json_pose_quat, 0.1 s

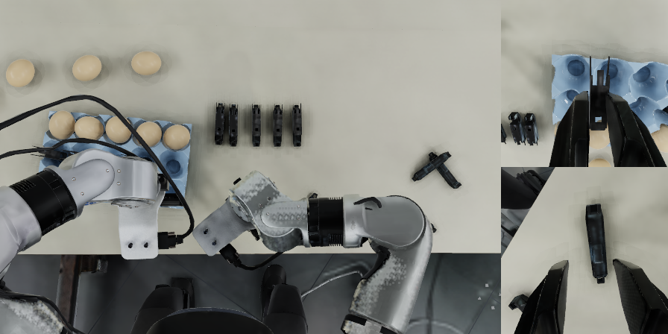R 215 -43 35, -7 4 -100, 79 61 -3, 33. L 235 106 102, -1 0 -100, -1 100 0, 13. Camera 152 -2 864, 17 -6 -98, 0 -100 6
{"right": {"position": [0.215, -0.043, 0.035], "rotation": [0.037, -0.441, -0.897, -0.001], "gripper": 0.033}, "left": {"position": [0.235, 0.106, 0.102], "rotation": [0.005, 0.004, -1.000, 0.000], "gripper": 0.013}}

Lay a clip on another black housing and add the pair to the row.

{"right": {"position": [0.216, -0.035, 0.040], "rotation": [0.010, -0.389, -0.921, -0.002]}, "left": {"gripper": 0.000}}
